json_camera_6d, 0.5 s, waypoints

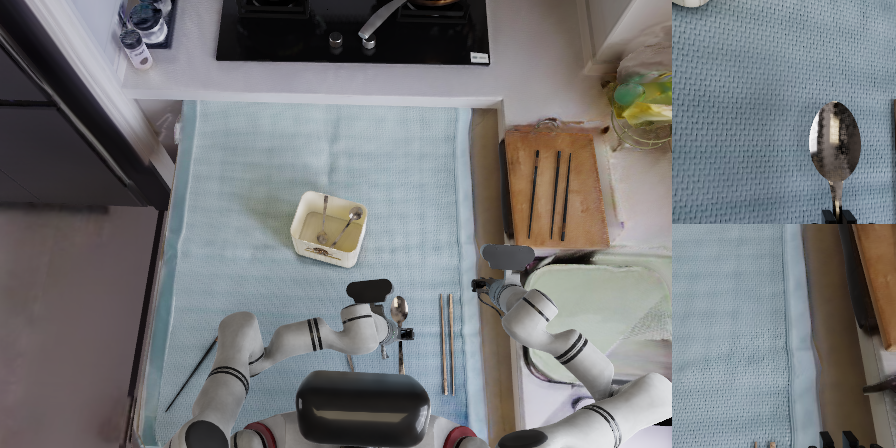R 340 130 1272, 3 -6 100, 100 3 -3, 12. L 150 265 1329, 33 25 91, 94 -11 -31, 8. Camera 1385, -1 -35 -94
{"right": {"position": [0.340, 0.130, 1.272], "rotation": [0.025, -0.998, -0.064, 0.999, 0.027, -0.028], "gripper": 0.012}, "left": {"position": [0.150, 0.265, 1.329], "rotation": [-0.025, -0.961, 0.276, 0.944, -0.114, -0.310], "gripper": 0.008}}

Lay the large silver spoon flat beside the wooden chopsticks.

{"right": {"position": [0.340, 0.130, 1.272], "rotation": [0.026, -0.997, -0.066, 0.999, 0.028, -0.027], "gripper": 0.011}, "left": {"position": [0.176, 0.274, 1.354], "rotation": [0.001, -0.962, 0.275, 0.934, -0.097, -0.342], "gripper": 0.000}}
